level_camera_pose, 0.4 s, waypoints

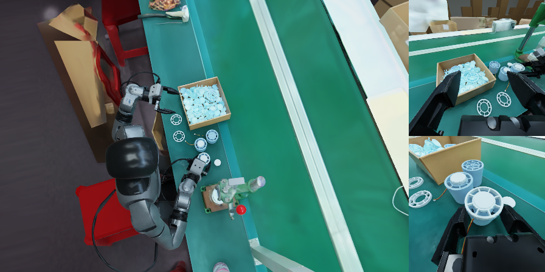R -2 1164 235, 41 45 80, 89 1 -46, 53. L -118 1020 448, 96 25 -14, -15 0 -99, 80. Camera 1196, 0 96 28, 100 0 0
R500791309541545580589501454053 L470755362596525486485500401080

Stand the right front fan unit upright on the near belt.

R499791309540545580589501455040
